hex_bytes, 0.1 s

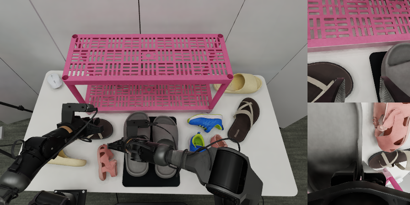R -103 776 220, -32 88 35, -95 -29 -15, 7. L -214 650 265, 28 72 63, 96 -24 -16, 32. Camera 866, 1 89 46, 100 -1 0

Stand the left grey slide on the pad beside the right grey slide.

7FE801806800800800FFF800800800800800800AE5
